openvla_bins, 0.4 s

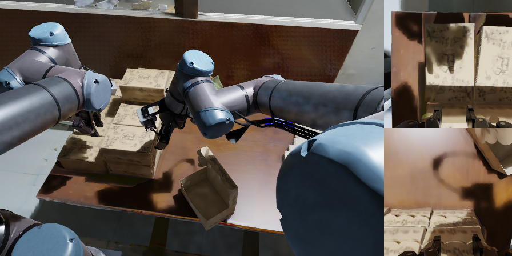R -97 38 803, -36 59 73, -13 74 -66, 43. L -290 2 800, 9 67 73, 13 -74 66, 35. Camera 764, -1 -67 -74

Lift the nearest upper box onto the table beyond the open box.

128 137 137 128 129 127 58 128 137 138 128 128 128 57
